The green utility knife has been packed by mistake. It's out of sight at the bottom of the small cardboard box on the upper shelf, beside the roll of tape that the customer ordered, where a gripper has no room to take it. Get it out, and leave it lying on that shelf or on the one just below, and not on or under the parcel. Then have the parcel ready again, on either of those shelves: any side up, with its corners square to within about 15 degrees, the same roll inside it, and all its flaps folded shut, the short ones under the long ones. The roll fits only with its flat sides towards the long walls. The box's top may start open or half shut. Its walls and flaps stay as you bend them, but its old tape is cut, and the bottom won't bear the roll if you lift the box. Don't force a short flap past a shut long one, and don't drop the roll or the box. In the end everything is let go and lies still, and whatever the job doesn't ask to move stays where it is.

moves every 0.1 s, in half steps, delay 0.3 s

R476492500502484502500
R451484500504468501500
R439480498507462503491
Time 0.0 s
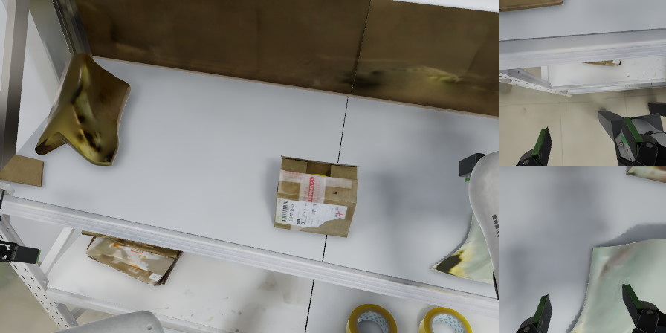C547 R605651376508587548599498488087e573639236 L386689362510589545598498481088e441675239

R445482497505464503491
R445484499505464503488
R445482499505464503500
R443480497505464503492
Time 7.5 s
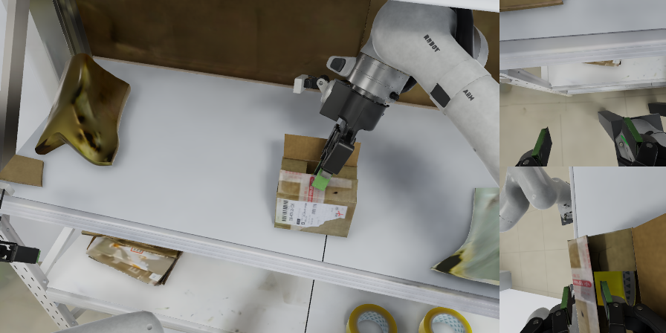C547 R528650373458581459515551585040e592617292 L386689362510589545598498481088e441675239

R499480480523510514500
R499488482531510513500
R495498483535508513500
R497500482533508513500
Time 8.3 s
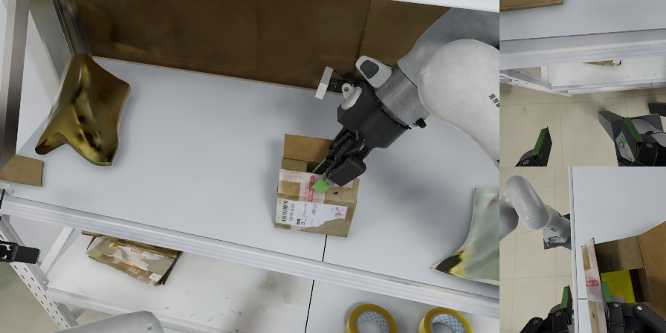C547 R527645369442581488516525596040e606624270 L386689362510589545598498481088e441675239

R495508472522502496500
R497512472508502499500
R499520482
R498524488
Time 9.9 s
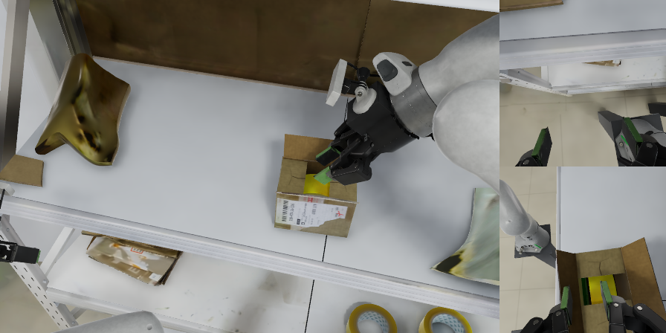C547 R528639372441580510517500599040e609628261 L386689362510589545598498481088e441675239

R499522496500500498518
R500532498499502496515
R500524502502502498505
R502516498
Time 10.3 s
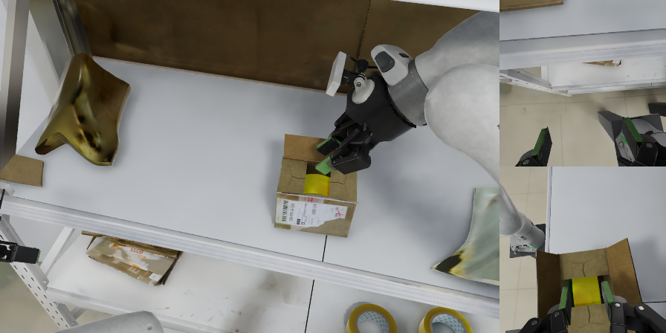C547 R528642378441580509516501599047e608626265 L386689362510589545598498481088e441675239

R502516498
R502516500500500498500
R502516500
R502516502501500496500
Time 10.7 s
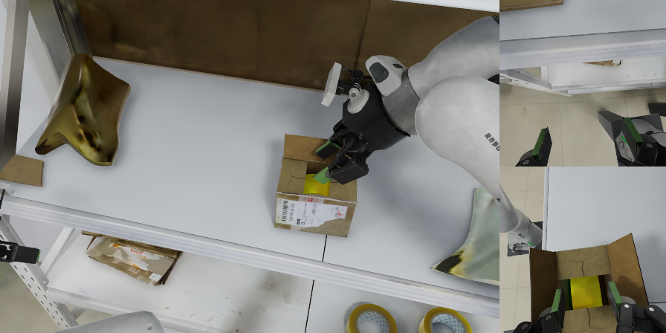C547 R528646378442581509517501599057e608626264 L386689362510589545598498481088e441675239

R502512502
R500504500
hold
hold
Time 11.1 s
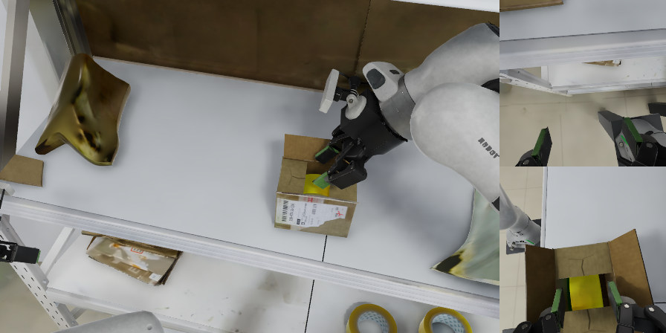C547 R528649378443582509516501599057e608626264 L386689362510589545598498481088e441675239

R502504500497502484500
R504506499495502468500
R500504500493500459500
R500502502492500461500
R506504501492502461500
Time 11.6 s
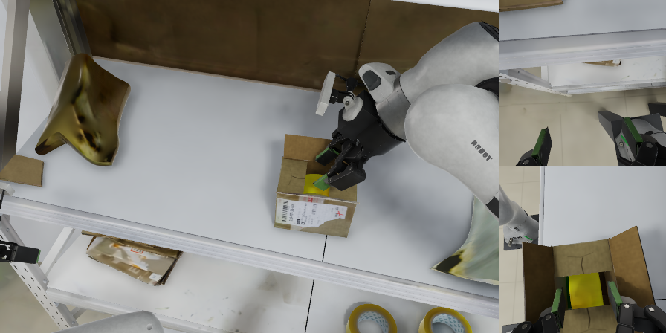C547 R529650378449586508517500599057e606625265 L386689362510589545598498481088e441675239

R506502499494502463500
R504502499494502463500
R504502499494500463500
R504500501493500461500
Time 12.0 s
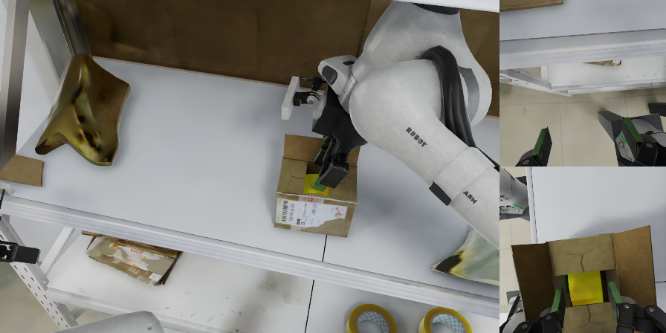C547 R529651378480598503517501599057e595620275 L386689362510589545598498481088e441675239

R502500502493502461500
R502500500493502461500
R504500501494500463500
R504500501494500463500
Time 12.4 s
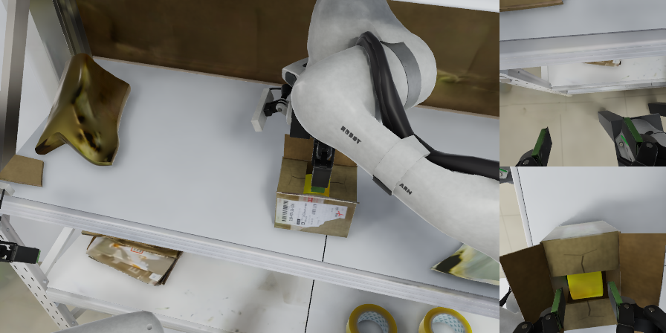C547 R529652377504600498517501599057e587617283 L386689362510589545598498481088e441675239

R504502499494502463500
R510520498498502474500
R518540497500500488500
R520528497
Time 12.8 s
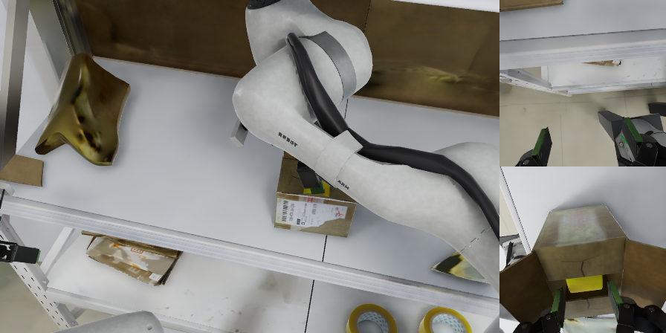C547 R530653377532595493518501598057e578616292 L386689362510589545598498481088e441675239

R510508496
R508486499
R518478497
R524470496
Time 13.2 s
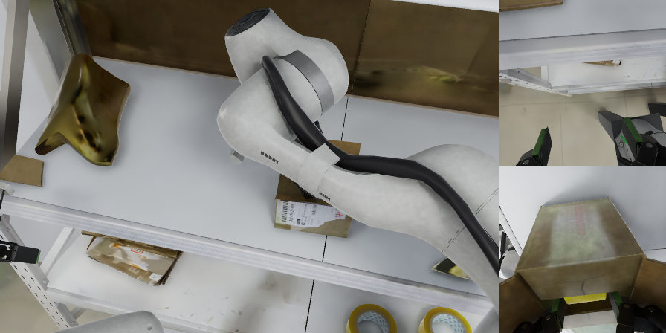C547 R532659377540591493518500598057e577616293 L386689362510589545598498481088e441675239

R521466494
R519470495502500514500
R520474497505500528500
R525480494506500537500
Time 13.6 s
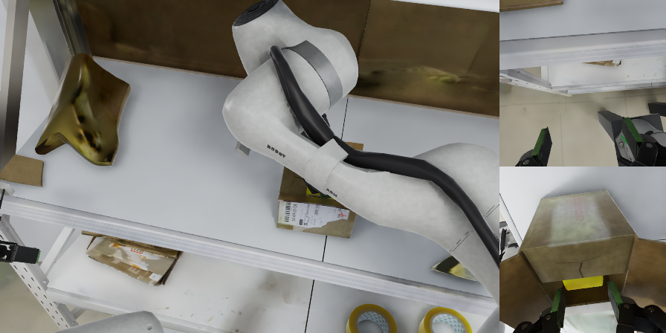C547 R535653376540592493518500598057e579616291 L386689362510589545598498481088e441675239

R525486492506500536500
R521494494506500534500
R524496496506500534500
R523498494508500533500
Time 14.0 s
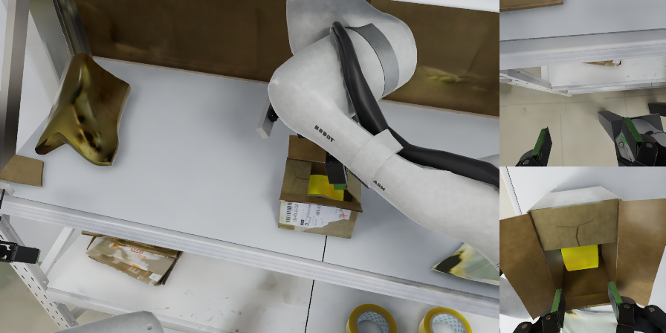C547 R539648376520598496518500598057e585617284 L386689362510589545598498481088e441675239

R523502494508500533500
R513504496503500520500
R504506499501500506500
R470512505502500512500
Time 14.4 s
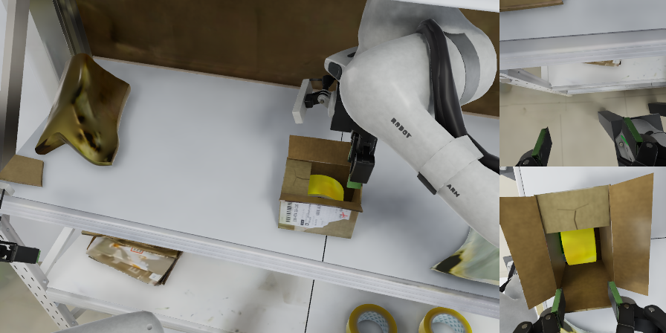C547 R544647375495600501518500598057e593619275 L386689362510589545598498481088e441675239

R453518510505500528500
R451522508506500536500
R452524506508500533500
R446526507507500531500
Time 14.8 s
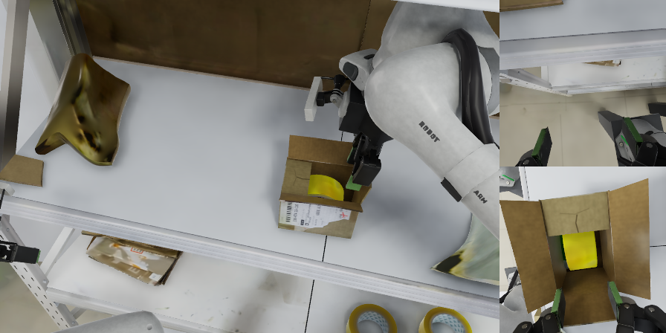C547 R541648376483599502518501598057e597621271 L386689362510589545598498481088e441675239

R446530507507500529500
R460536505503500518500
R474542502501500506500
R486526502
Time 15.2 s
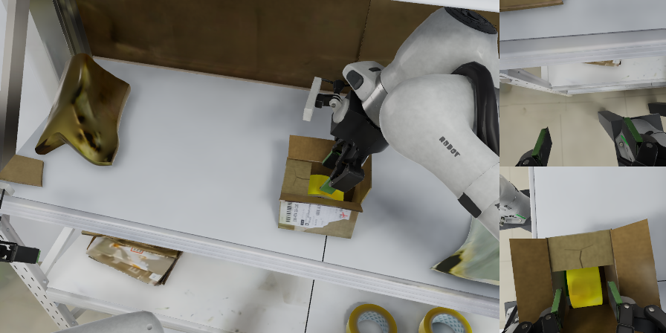C547 R531653378460591507518500598057e602623266 L386689362510589545598498481088e441675239

R494506501
R492486499
R484480501
R478474504
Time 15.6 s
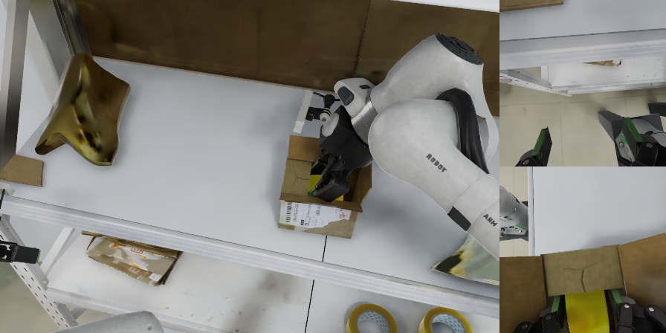C547 R526659378456589508518500598057e603624265 L386689362510589545598498481088e441675239

R480472503
R480472503
R476476502
R470482505
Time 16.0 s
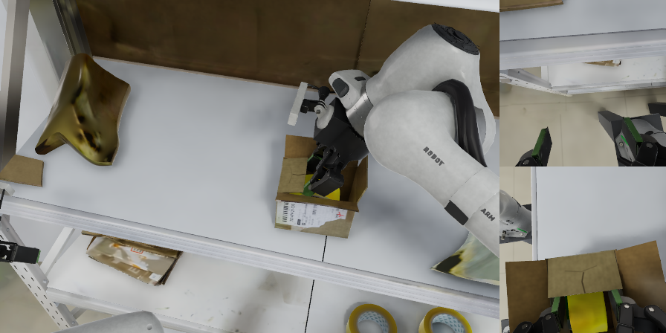C547 R523654379455589508518500598057e601623267 L386689362510589545598498481088e441675239

R470484505
R470488505
R468490503
R480496503
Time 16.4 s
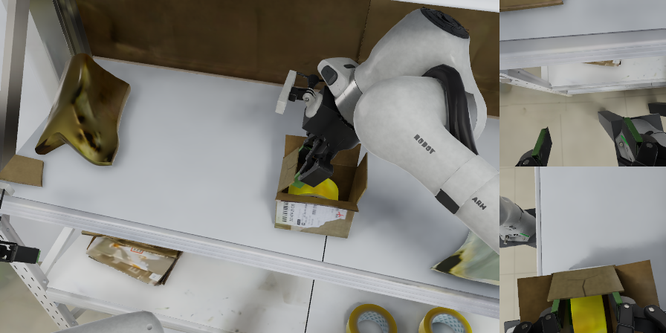C547 R518650380455589508518500598057e599622270 L386689362510589545598498481088e441675239

R492498501
R526502496501500506500
R545504491502500512500
R553508487502500514500
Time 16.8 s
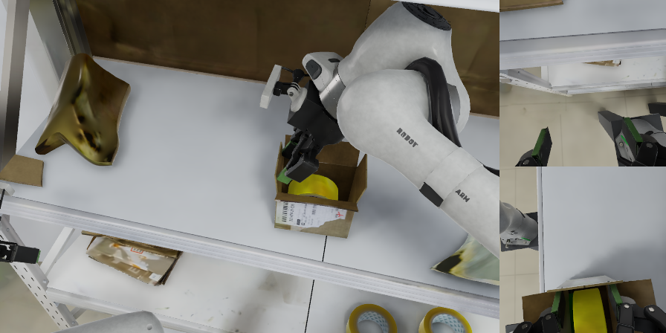C547 R513649381456589508518500598057e598621272 L386689362510589545598498481088e441675239

R527506490501500508500
R513506496501500504500
R518504499501500506500
R526504496501500506500
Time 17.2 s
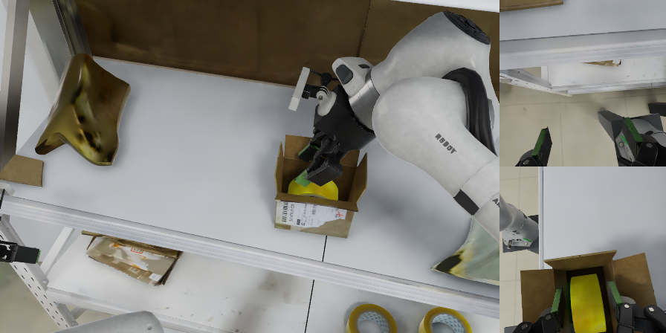C547 R521649379449586509518501598057e602623267 L386689362510589545598498481088e441675239

R521504492503500506500
R513504494
R514506498501500504500
R516504497
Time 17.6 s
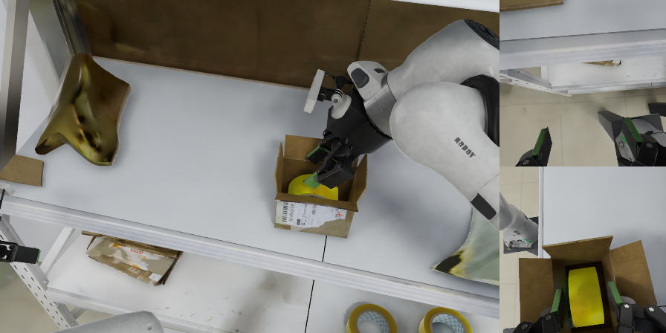C547 R525649379446584509518501598057e605625265 L386689362510589545598498481088e441675239

R515502495501500504500
R509502494
R506502497
hold
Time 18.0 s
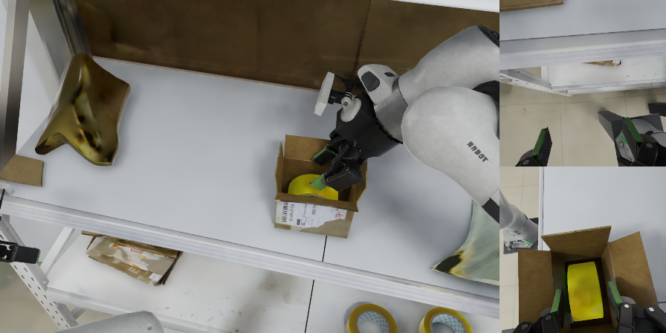C547 R528650378445583510518500598057e606626263 L386689362510589545598498481088e441675239

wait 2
R500508498500498502500
R499514496
R497520496 L518476499492496501500
R495518497 L536454500486494502500e517452519
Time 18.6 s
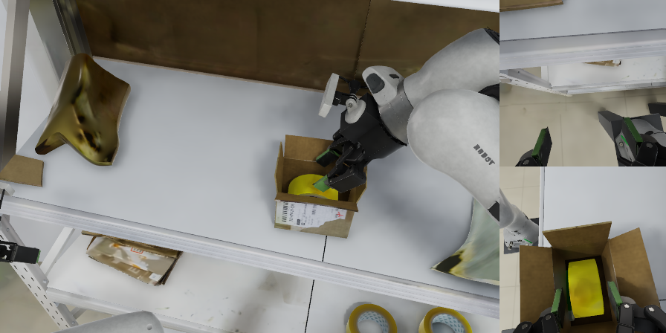C547 R529651378444582510517500598057e607627262 L386689362510589545598498481088e441674239

R494520499 L549438500480492503500e519436527
R496512499 L526464500488494500500
R498512498 L526466500490496500500
R496514499 L538456500488494500500
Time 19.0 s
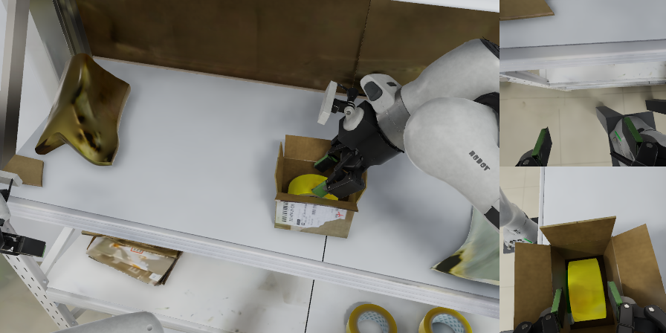C547 R528654378443582509517501599057e607627262 L391683362508592539599498484088e441671240

R494522499 L551440502480494503500
R496514499 L529460503486496502500
L530472507490496500500
R501498496 L546470509488496500500
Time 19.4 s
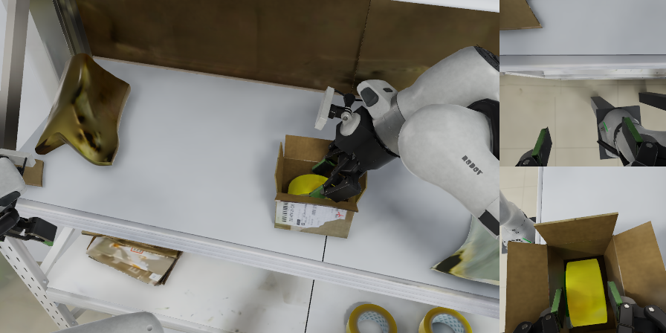C547 R527658378443582509517501599057e607627261 L400673362504596529599499490088e443661245

R500498498 L563456514480496503500
L536470512486498502500
R500500498500498500460 L535484516490500500493
R500500498500498500460 L552490520490502500493
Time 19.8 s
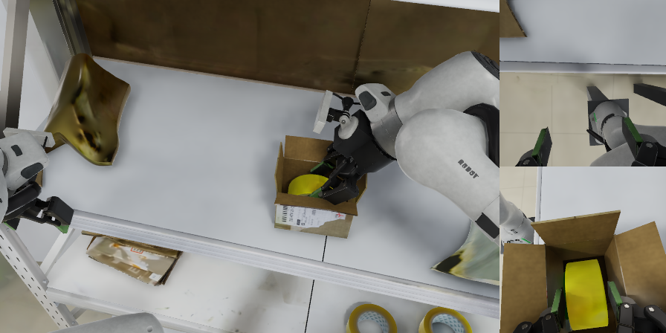C547 R527658378443582510517500599057e608627261 L409666363502598519600499493088e443653249

R500500500500500500460 L570484529482502503495
R500500502500500500460 L540486524488500502500
R500500502500500500460 L536490520490500500495
R500500502500500500460 L550490520490502500495
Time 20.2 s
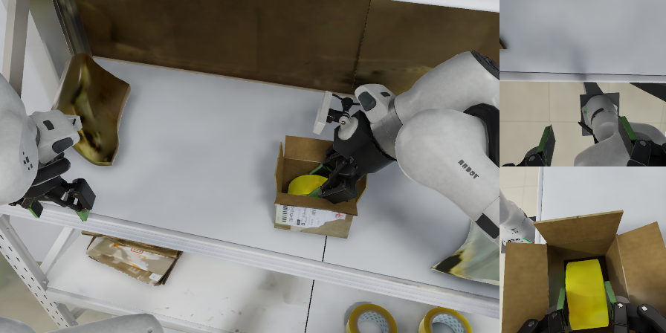C547 R527658377443582509517500599047e608627261 L417664366502599512600499492080e443647254

L568490531484502503495
L541490526488500502500
R502478502501500506490 L538490520490502500500
R504458501502500510490 L550488520488502500500
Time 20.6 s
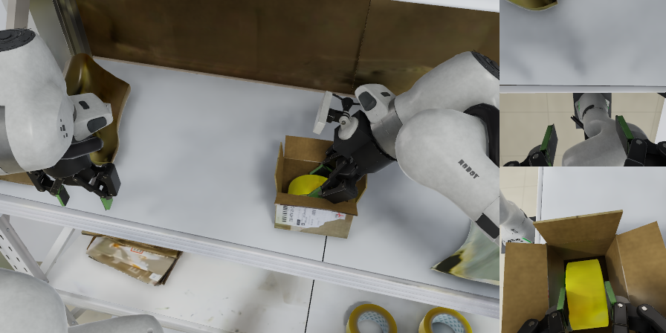C547 R527658377443582509517500599047e608627261 L427662371501600503600500491075e442639261

R508446497502498512490 L568488533484502503500
R505468493501498506490 L541492526490500502500
R503464495502500512490 L538490520490500502491
R502450498503500520490 L550490518488502502491
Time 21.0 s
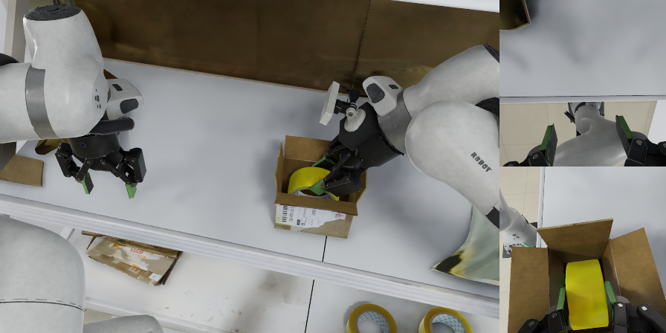C547 R528653378440579510517500599047e608628261 L437660376499600494599500489076e442632270

R508434497504500526490 L568488533484504503493
R505462495500498514490 L541492526490502500500
R501466496502498514490 L537490518490500500495
R500452498503500520490 L552488520488500502495
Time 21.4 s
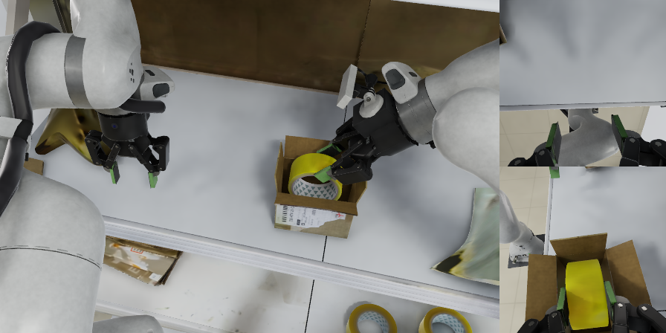C547 R529643378431572512517500599047e611629260 L447659381497599485599501488066e442626279

R508434499504500526490 L571488535482502503500
R505462493503498516490 L541492528488502502500
R502464498503498516490 L536488520490500502495
R502454498503500520490 L550486518490502502495
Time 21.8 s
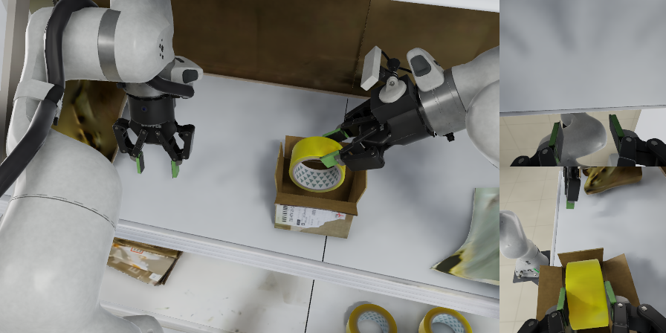C547 R530633378422561514517500599047e614631260 L458657386496597477599501486061e442622290

R510436496504500526490 L570486531484504503500
R505462493501500516490 L539494526488500500500
R525484492499500508490 L537484516490500502500
R549492488501500506490 L552476508488502502500
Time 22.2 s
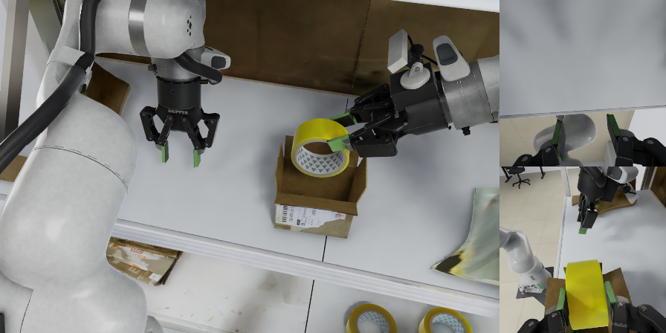C547 R531624378415550515517500599047e617633259 L468655391494595469599501484056e441618304

R570484480502498510490 L574474516484502503500
R544490483501498506490 L542488519488500502500
R537502490 L536480508490500502500
R549506490 L550468496490500504500
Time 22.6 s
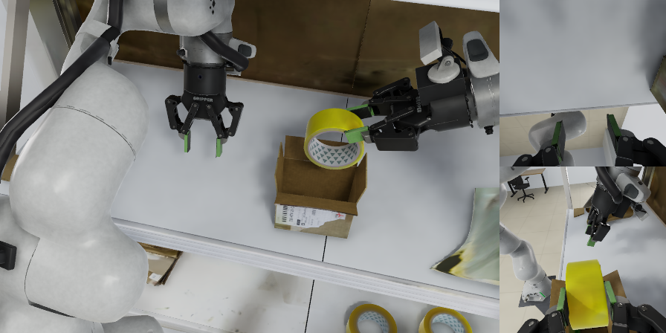C547 R538619376411543515517500599047e620636257 L478652394493592460599500483056e440617318

R574504482 L571464500486502502500
R550500482 L542480509490500502500
R540504487 L537478504492500501495
R549506490 L548470494492500503495
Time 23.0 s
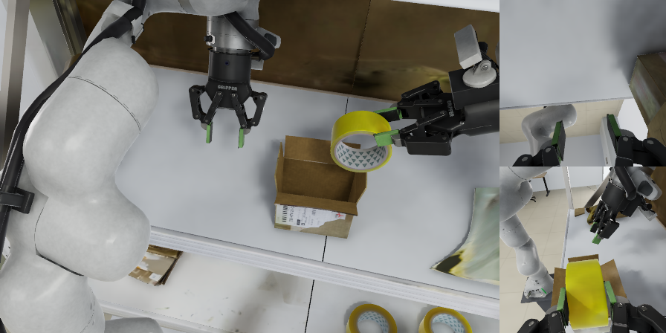C547 R549619374410541515517500599047e623639255 L489648395491588453598500483056e440619334

R570504484 L564468494488500504500
R550500482 L543484505490500502500
R533502489500500502490 L531490503496500499486
R527504493 L529492493500500500486
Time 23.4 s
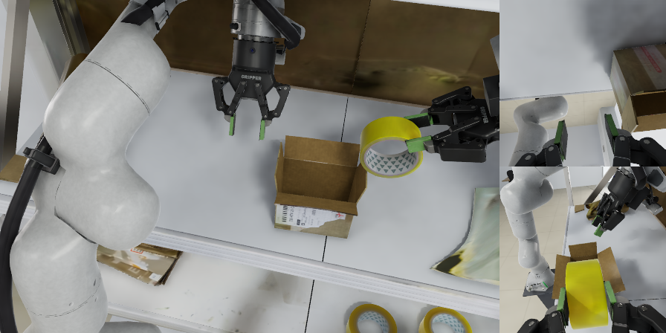C547 R560620372410541515517500599047e624642252 L499643395490584447598501482051e442624348

R535504490 L535500490500500502489
R528502487 L530506499
R519500493 L521502503
R515502495 L514496500
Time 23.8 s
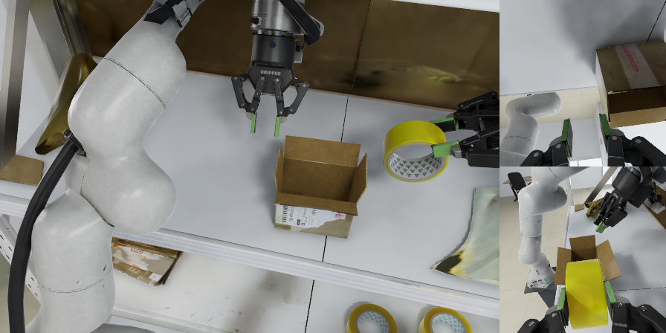C547 R568620370410540516517500599047e626644251 L506641394490582444598500482038e448630358

R515502495 L514500498
R515502493 L514502500
R515500493 L514502500
R515500493 L516500497
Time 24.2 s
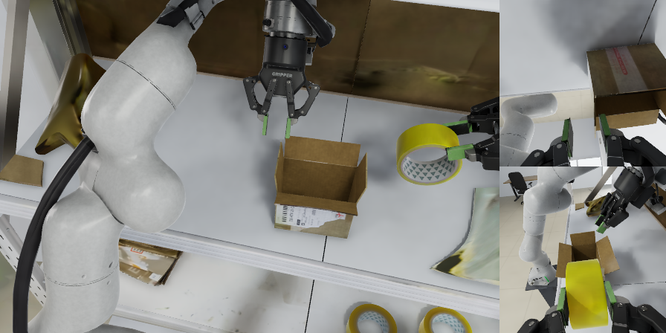C547 R573620368410540516517500599047e627645250 L510641394490582444598501483037e451633360

R509500494 L510500498
R503502495
hold
hold
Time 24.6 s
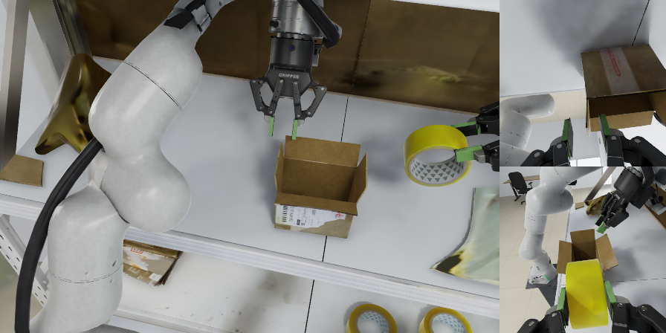C547 R576620368410540516517500599047e627646250 L513642393490582444598501483037e453634361

hold
hold
hold
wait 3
L500520486498502500500
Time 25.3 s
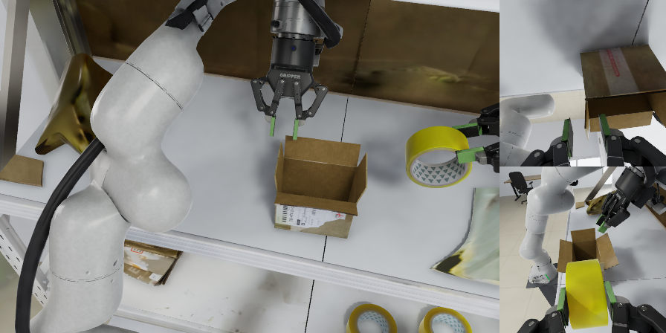C547 R576620367410540515517500599047e627646250 L514642393490582444598501483037e453634361

L497540470
L496552462498502498500
L494546464
L498538474
L501534480
L499528482
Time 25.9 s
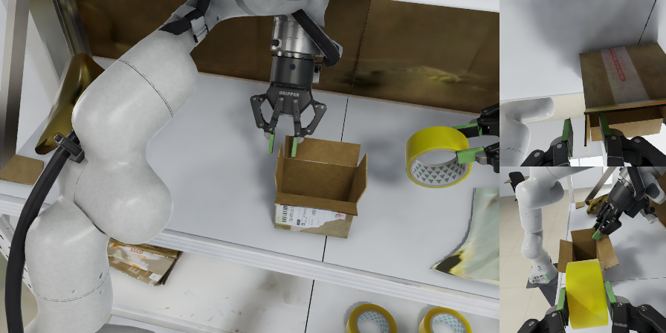C547 R576620367410540515517500599047e627646250 L513649388488582443598500481037e446626351

L499526482
L498518490
L499508496
L498500502500500498463
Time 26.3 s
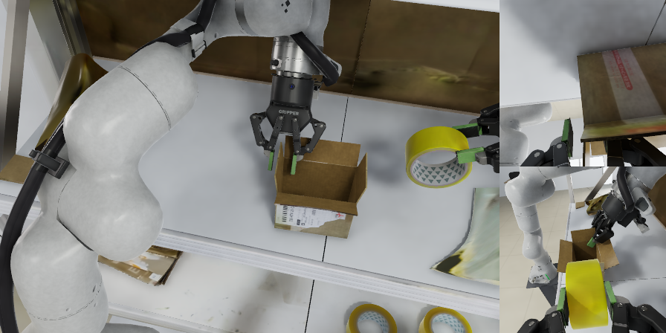C547 R576620367410540515517500599047e627646250 L513656383488581443598500480037e444622343

L498500500500500498463
L500500500500500500466
L500500500500500500476
L500500500500500500486
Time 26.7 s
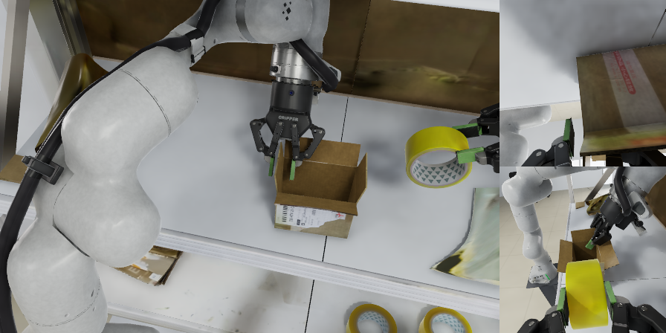C547 R576620367410540515517500599047e627646250 L513657382489581443598500480029e444621341

hold
hold
hold
hold
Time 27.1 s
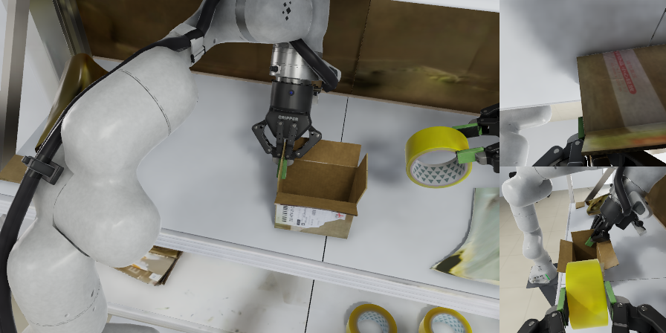C547 R576620367410540515517500599047e627646250 L513657383489582443598500480004e444621340

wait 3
L488482504516496497497
L479464508532492495497
L466464514539490493497
L462484518536488496497
L467506532534486494497
L468502530534488496497
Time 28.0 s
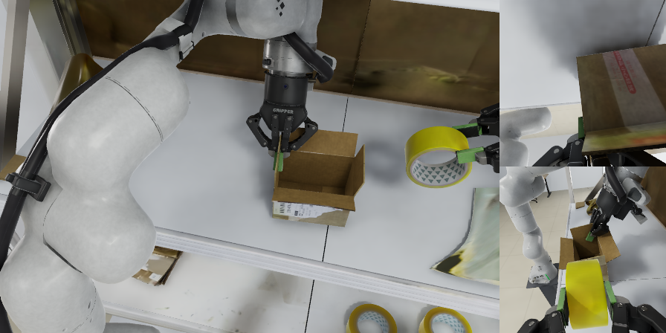C547 R576620367410540515517500599047e627646250 L510651384493589456599500484004e442619332

L469498521536488498497
L473502523536488498497
L474508529536486498497
L474508525536486500497
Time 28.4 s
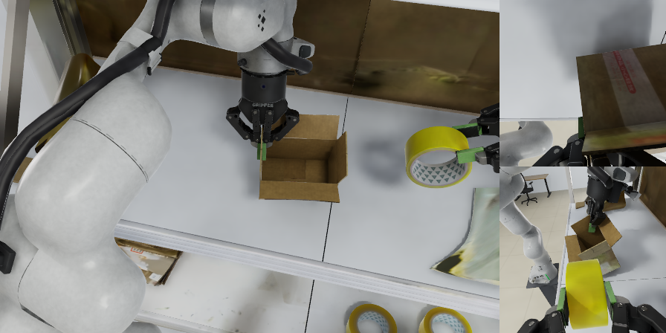C547 R576620367410540515517500599047e627646250 L503649389499598480600500494004e441618311

L478510524537486502497
L480512526535486502497
L482514527535486502497
L483514529535484502497
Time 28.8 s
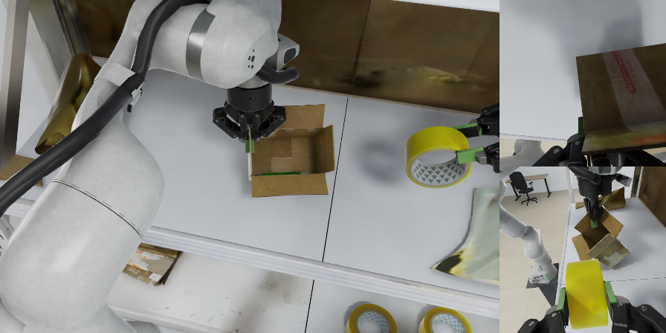C547 R576620367410540515517500599047e627646250 L498650394500600507600500504004e441621293

L482516527536484500497
L484518527536484500497
L483516529536482500497
L487514531535482500497
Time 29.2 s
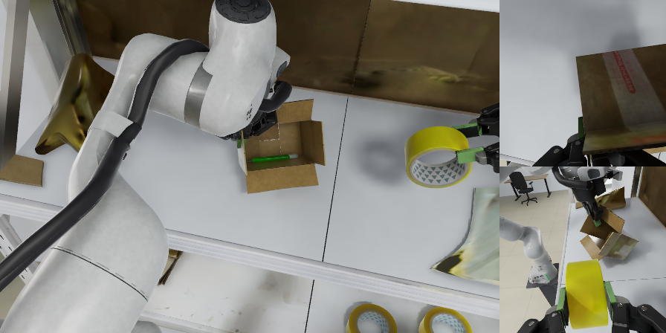C547 R576620367410540515517500599047e627646250 L494652400497595532599498515004e443627278

L487508533535484500497
L487506535535484502497
L488500536537484502497
L490496538537484504497
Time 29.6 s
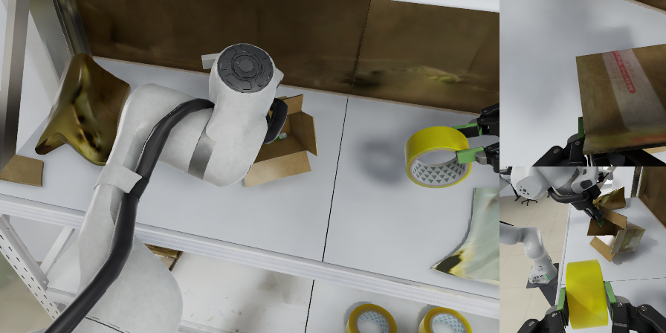C547 R576620367410540515517500599047e627646250 L491654406492583555596492526004e447636266

L492498524521492503497
L496500513521494503497
L498494512531494501497
L496500503541494505497
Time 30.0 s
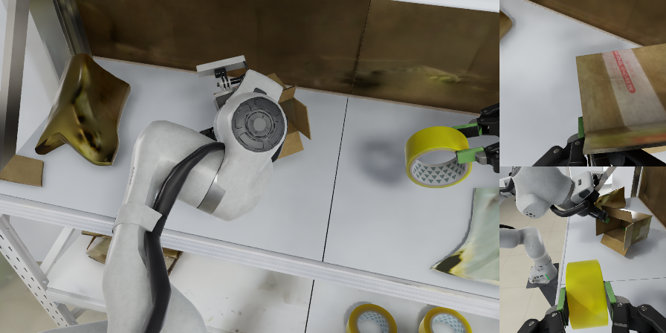C547 R576620367410540515517500599047e627646250 L488653412485567573593486533004e453645259

L499506492540496508497
L502506489538500508497
L503510493534500509497
L500512498523500506497
